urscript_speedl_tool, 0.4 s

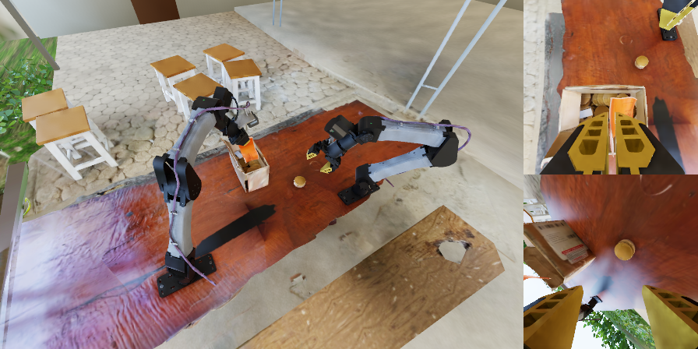R 226 654 578, -56 83 6, 76 54 -37, 71. L -63 567 625, 55 80 25, 42 0 -91, 4. Camera 806, 0 79 62, 100 0 0

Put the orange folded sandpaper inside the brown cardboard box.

speedl(in_tool([0.000, 0.000, 0.000, 0.00, 0.00, 0.00]), a=5) # right
rq_move(57) # right
speedl(in_tool([-0.015, -0.031, 0.005, -0.04, 0.01, 0.15]), a=5) # left
rq_move(254) # left
